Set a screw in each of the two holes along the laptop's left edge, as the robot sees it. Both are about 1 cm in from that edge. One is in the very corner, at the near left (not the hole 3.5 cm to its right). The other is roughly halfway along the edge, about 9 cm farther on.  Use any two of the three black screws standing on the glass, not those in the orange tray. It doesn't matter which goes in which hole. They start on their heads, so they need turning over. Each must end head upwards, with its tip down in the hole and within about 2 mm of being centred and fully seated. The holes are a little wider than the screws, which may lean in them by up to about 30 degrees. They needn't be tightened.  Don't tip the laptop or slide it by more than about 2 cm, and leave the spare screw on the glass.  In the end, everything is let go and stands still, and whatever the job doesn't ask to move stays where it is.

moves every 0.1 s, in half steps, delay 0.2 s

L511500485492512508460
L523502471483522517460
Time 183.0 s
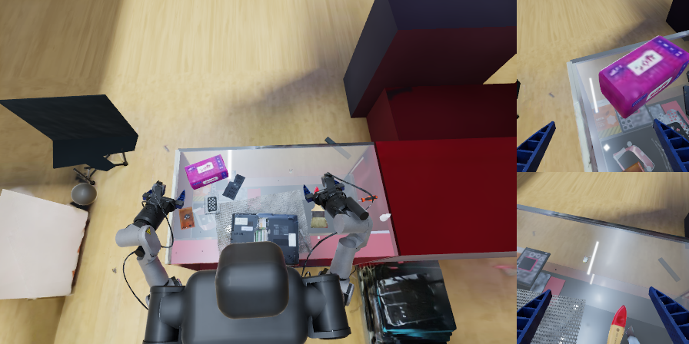C567 R555780361472559576594501534102e562771254 L401780354517556581597503477102e408775247

L528498467481528519460e422466498
L528498467481528519460e399450491
L524504461479528521460
L526506461477530521470
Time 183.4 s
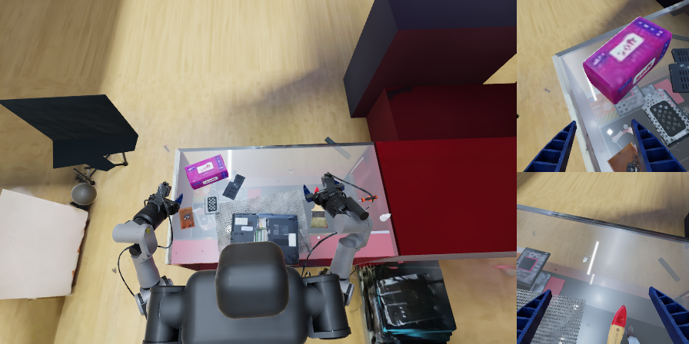C567 R555780361472559576594501534102e562771254 L405779349523566571592509462050e398770247

L526504463479530521485e408418509
L524502463479528521495e417414514
L526506463479528521500
L526506465481528521500
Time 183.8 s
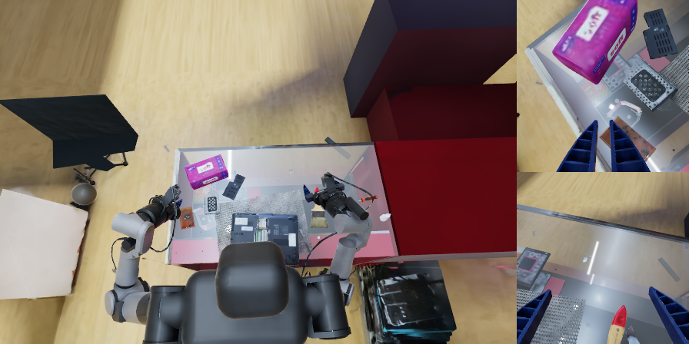C567 R555780361472559576594501534102e562771254 L410780341525580555581514443012e380756248

L526520465481528519500e462430532
L524532463479530521500e470436536
L524542463479528521500
L526544465479528521500
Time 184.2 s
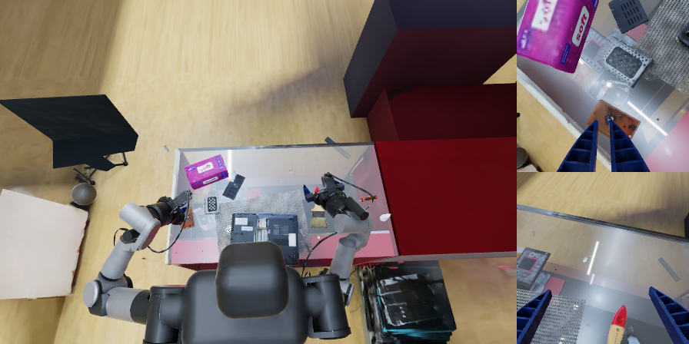C567 R555780361472559576594501534102e562771254 L415783333522590538565515426012e370742254

L526546465479528519500e497456550
L524544463479528519500e501454554
L513524479489518513500
L513520483491516510500
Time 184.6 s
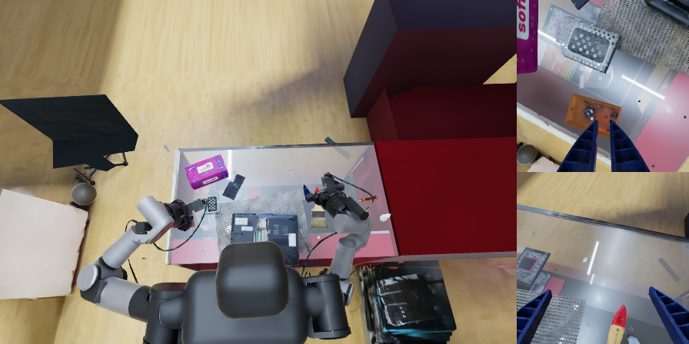C567 R555780361472559576594501534102e562771254 L421792325515597520547511413012e369734263

L513526479489516513500
L517528477487518513500e512478541
L507516490492510506500e505474528
L506510494494508506500
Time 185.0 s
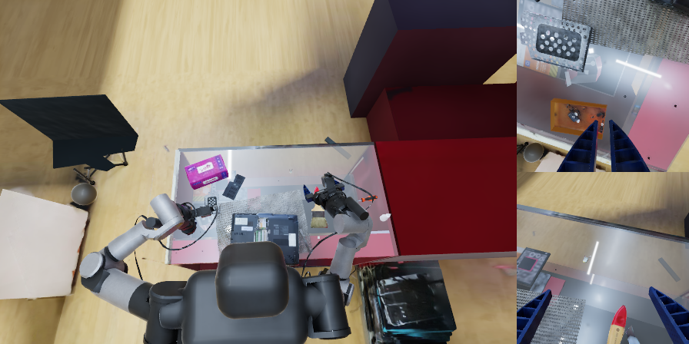C567 R555780361472559576594501534102e562771254 L424798321509599510535507407012e371731270

L505512490494508506500
L509514490494508506500e509486522
L506512492494506506500e505476522
L504508494496506504500
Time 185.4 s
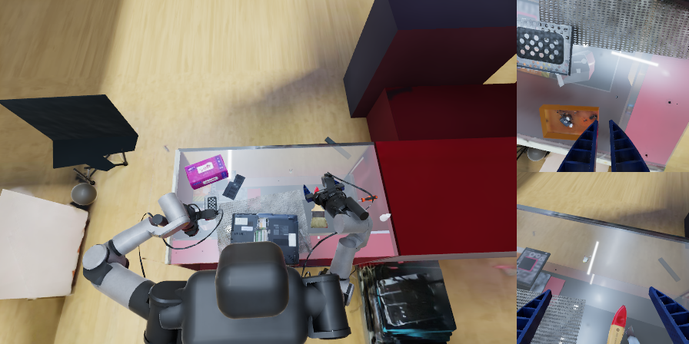C567 R555780361472559576594501534102e562771254 L425801319505600505529504404012e372729274

L504508494496506504500
L506508494496506504500
L504508494496506504500e505476520
L502506496e503466518
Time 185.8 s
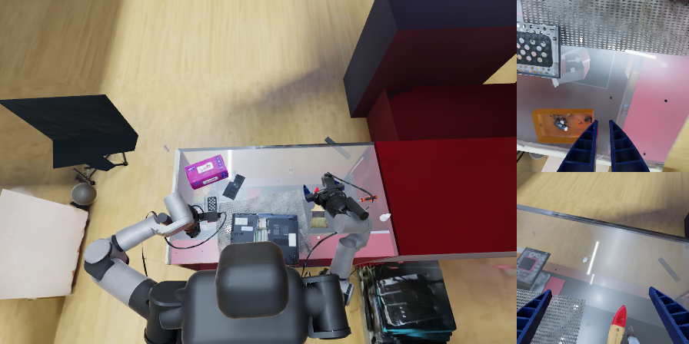C567 R555780361472559576594501534102e562771254 L426802317502600502525501403012e374726278

hold
hold
hold
hold
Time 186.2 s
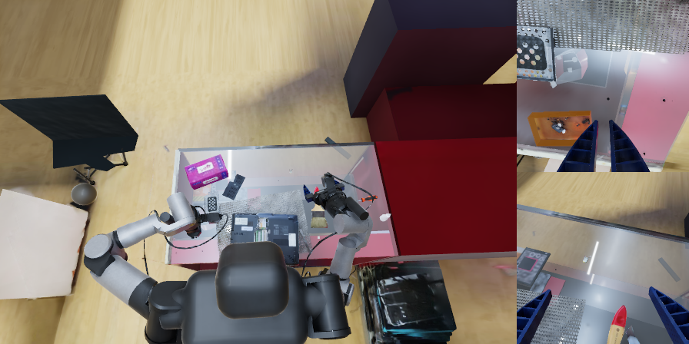C567 R555780361472559576594501534102e562771254 L427803316500600501523501403012e374723280

L498522498
L498540496
L497544488
L498526492e500486506
L498522494e501478510
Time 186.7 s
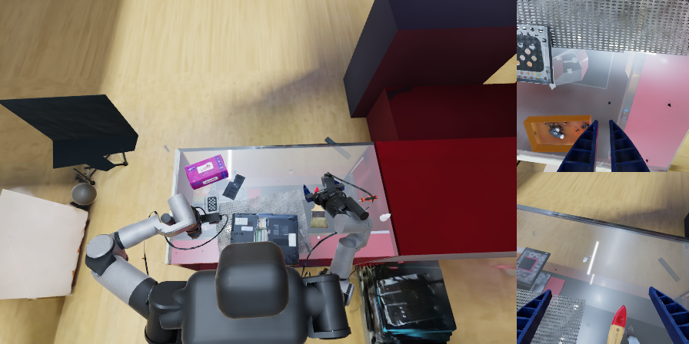C567 R555780361472559576594501534102e562771254 L426808316500600501524501403012e374724280

L494518500
L496520498
L500518498
L500516494
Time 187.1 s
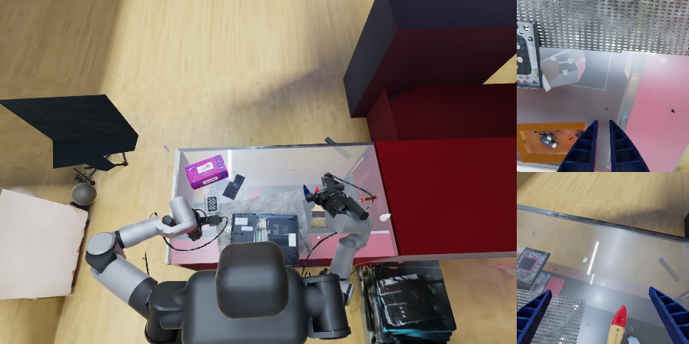C567 R555780361472559576594501534102e562771254 L426812316500600501523501403012e375723281

L500514494e502488508
L498514496e503486510
L496510500
L498510500
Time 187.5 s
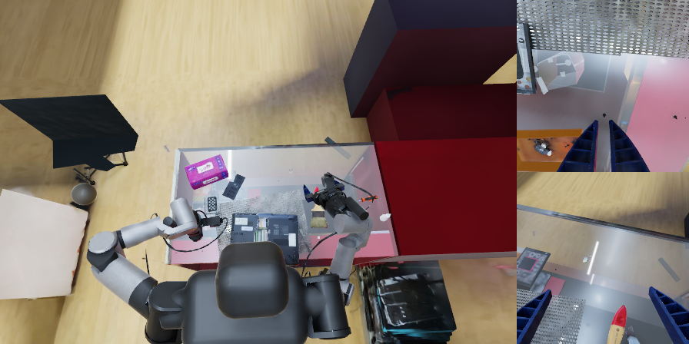C567 R555780361472559576594501534102e562771254 L426815315501600501523500403012e375723281

L500506500
L500504498
L500504498
hold
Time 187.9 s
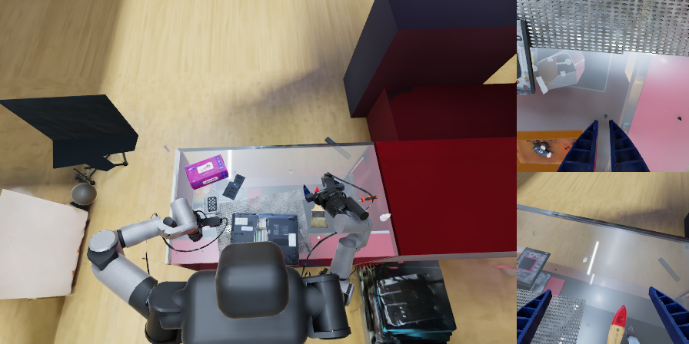C567 R555780361472559576594501534102e562771254 L425817315500600501523501403012e375722282

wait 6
L500504498
L500508498
L500512498
L502512500
L502512500
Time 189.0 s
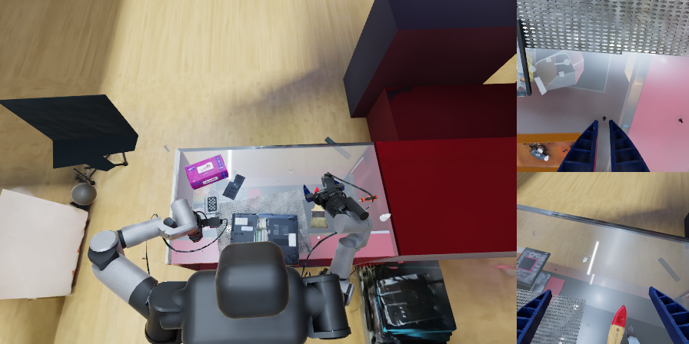C567 R555780361472559576594501534102e562771254 L425818315500600501523501403012e375723282

L500512500
L500512500e504494508
L500508498e504492508
L498502502
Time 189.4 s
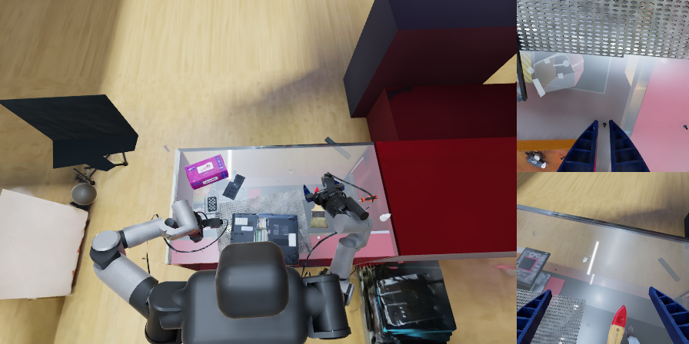C567 R555780361472559576594501534102e562771254 L426821315500600501523500403012e376724282

L498502502
hold
L498502502
L498502500
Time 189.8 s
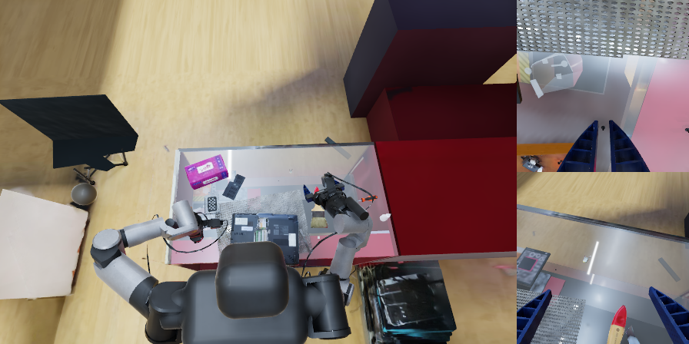C567 R555780361472559576594501534102e562771254 L425822314500600500523500403012e376724283

L498502500
L500500500
hold
L500498500
L500496500
L500494498
L500494498
L498496500
L498496502
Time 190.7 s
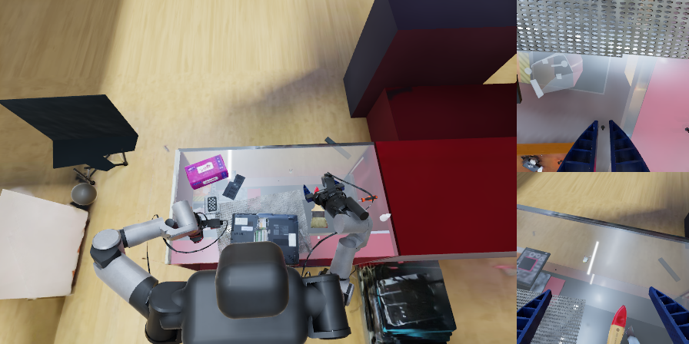C567 R555780361472559576594501534102e562771254 L425822314500600500523500403012e376724283

L500498502500500500495
L500498502500500500495
L500498502500500500495
hold
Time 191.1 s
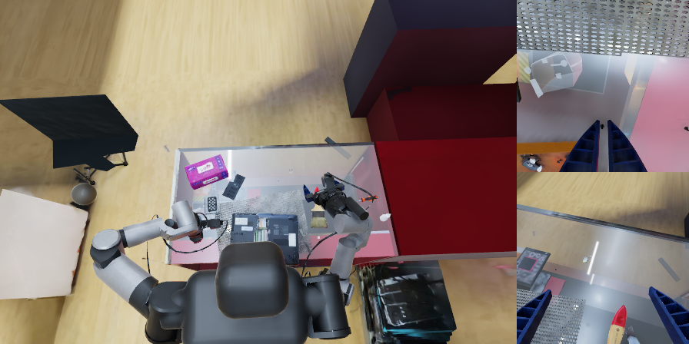C567 R555780361472559576594501534102e562771254 L425822314500600500523500403006e376723283

hold
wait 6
L500488498502500496500
L500478498503500490500
L502484492505500478500
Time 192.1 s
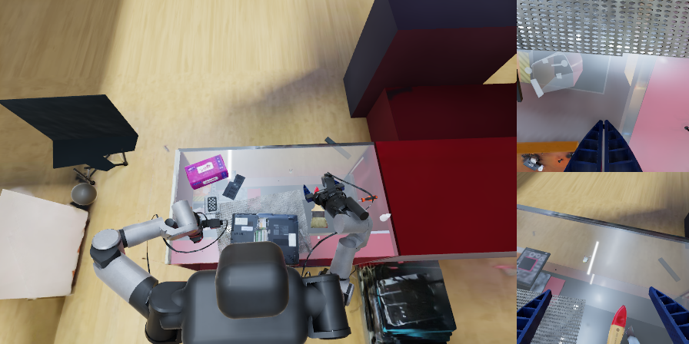C567 R555780361472559576594501534102e562771254 L425821314501600501523500403002e375723282

L501494484506500468500
L497500478506498466500
L495502478506496466500
L497504478506498464500
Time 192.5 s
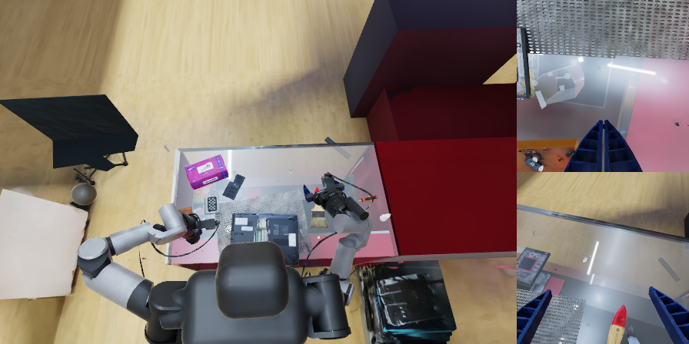C567 R555780361472559576594501534102e562771254 L426818313519598505522501402002e369718274

L493506480508498464500
L493506480508496466500
L493506478506494466500
L493506480504496466500
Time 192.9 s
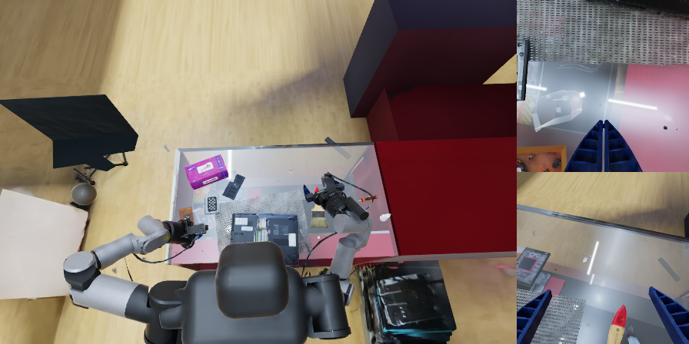C567 R555780361472559576594501534102e562771254 L427818310544589511521501402002e364714263

L491506480506496466500
L495504480506496462500
L495506476504494462500
L495506480504494464500
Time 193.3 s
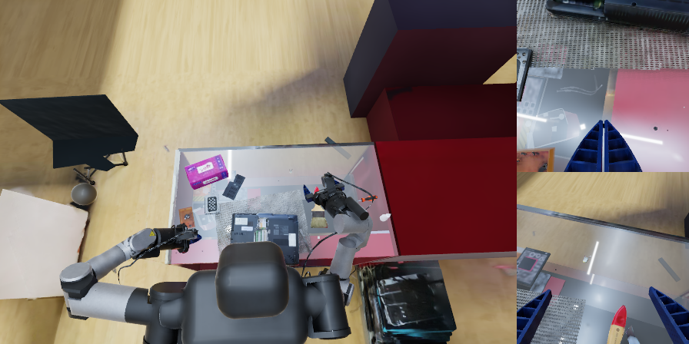C567 R555780361472559576594501534102e562771254 L427817307565574515521502402002e363718254

L497506480506496464500
L495506488503496478500e511548471
L495508488501498482500
L499502490505500476500
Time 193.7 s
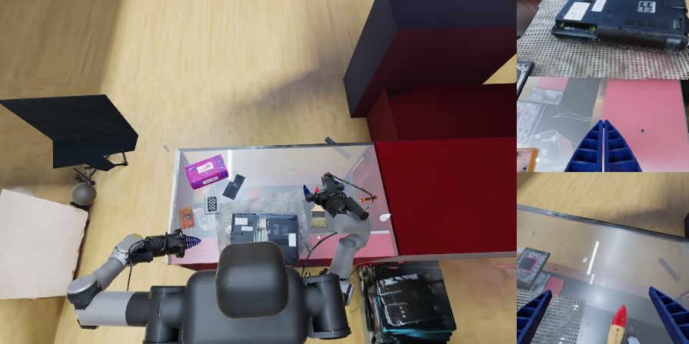C567 R555780361472559576594501534102e562771254 L427818303581555519522501403002e364730247

L499506488503498478500
L498508492503498484500
L498510492503498486500
L500512492501498486500
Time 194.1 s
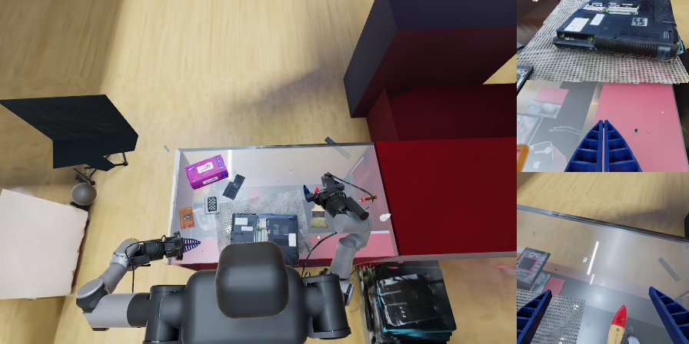C567 R555780361472559576594501534102e562771254 L427818302589542521522501403002e367739244

L500508496499500490500
hold
hold
hold
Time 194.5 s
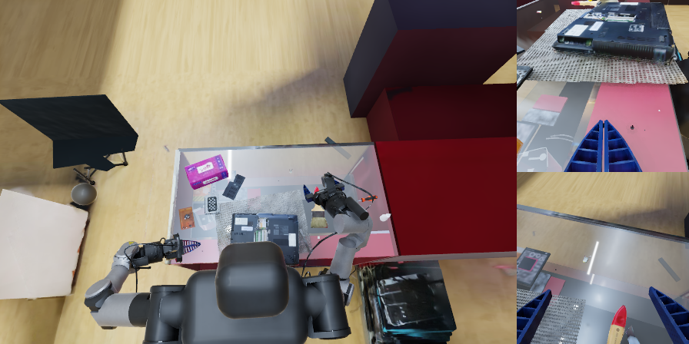C567 R555780361472559576594501534102e562771254 L426820301592534522523500403002e370744245

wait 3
L500504500
L500504500
L500504500
L500504498
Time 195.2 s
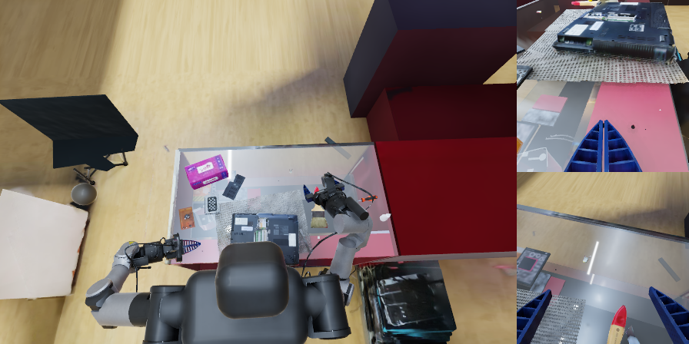C567 R555780361472559576594501534102e562771254 L426820301592534521523500403002e371745245

L500504498
L500504498
L500504500
L502504500
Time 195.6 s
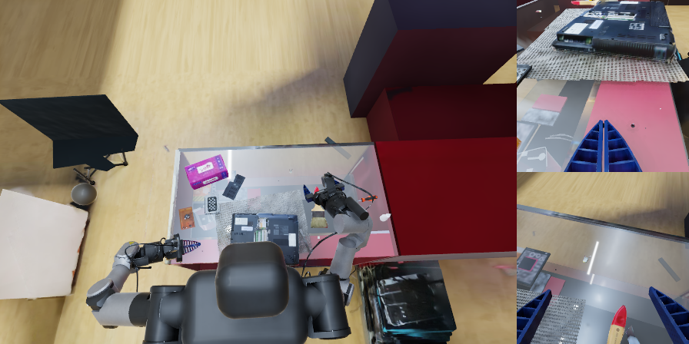C567 R555780361472559576594501534102e562771254 L426821300592534521523500403002e371746245

L500504500
L500504500
L500504500
L500504498
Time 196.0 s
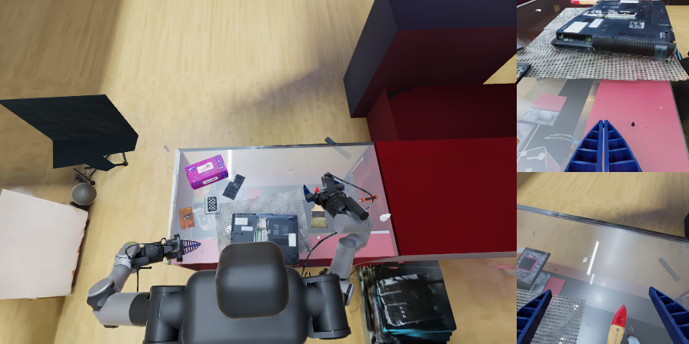C567 R555780361472559576594501534102e562771254 L427821300592534521523500403002e372746246

L500506498
L500500500
hold
hold
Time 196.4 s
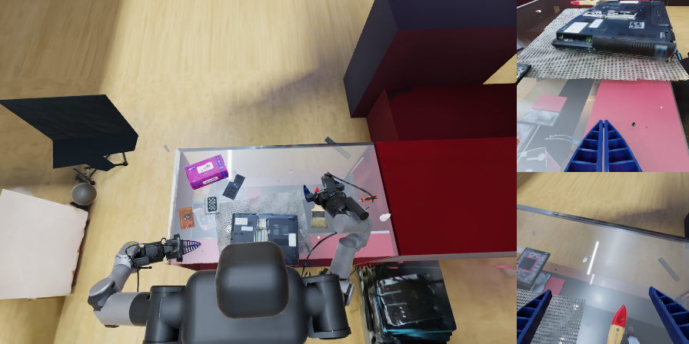C567 R555780361472559576594501534102e562771254 L427821301592533521523500403002e372747246

hold
hold
L500502498500500500512
L500502498500500500512
L500500500500500500508
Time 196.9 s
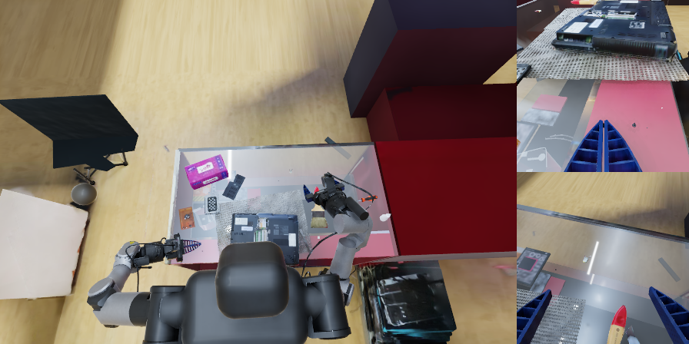C567 R555780361472559576594501534102e562771254 L427821301592534521523500403003e372746246

hold
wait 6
L500494500
L500486500
L498486500497500516500
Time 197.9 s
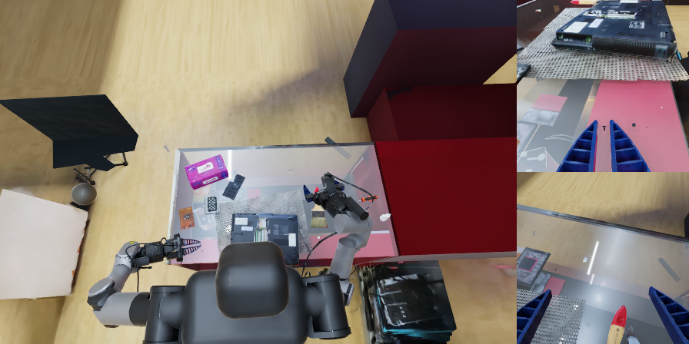C567 R555780361472559576594501534102e562771254 L427821301592534521522500403012e371745246

L498488502494500530500
L502488498492500536500
L504494494492500536500
L506496494492502534500
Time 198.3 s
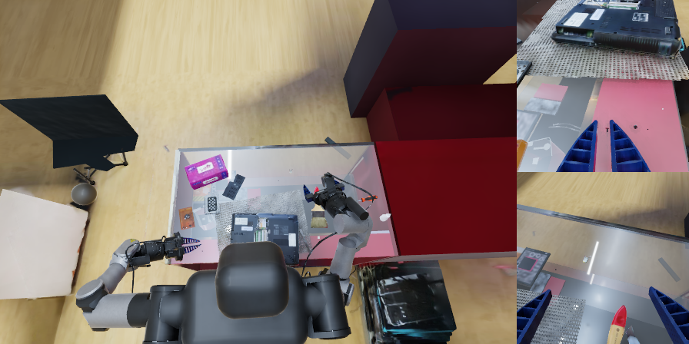C567 R555780361472559576594501534102e562771254 L426819301585548521523500403012e366736245

L504498498492504534500
L504496502494504534500
L504496504494502534500
L506496504494502536500
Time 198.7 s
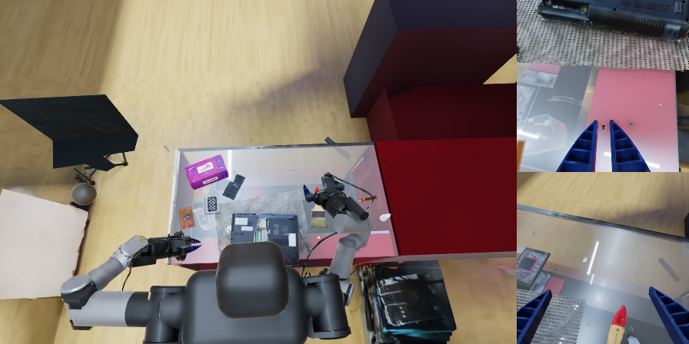C567 R555780361472559576594501534102e562771254 L426819300570570516524499403012e362721248

L506494502496506530500
L504494506499504522500
L504494508499504524500
L502498502494502532500e505508522
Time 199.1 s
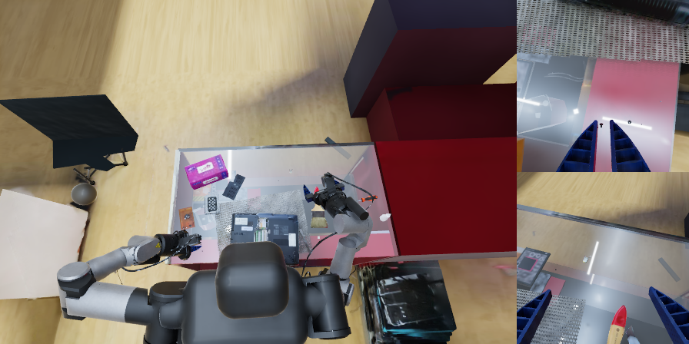C567 R555780361472559576594501534102e562771254 L427819300553584512524499403012e362713256

L506496506494504536500e510524530
L508494508496504534500
L508496506494504534500
L508498508494502534500
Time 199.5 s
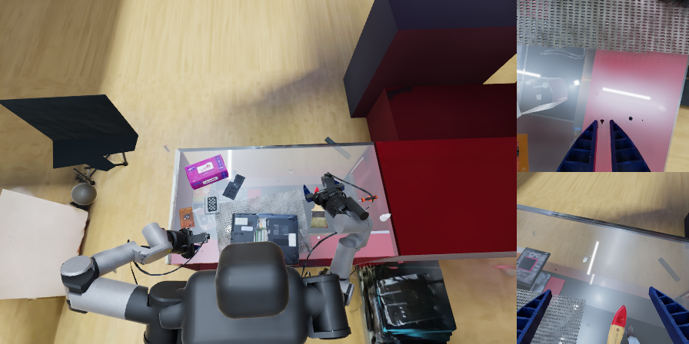C567 R555780361472559576594501534102e562771254 L426820300531595507524499403012e364715262

L510500509494502534500
L508502506494504534500
L508502506497504518500
L506500506
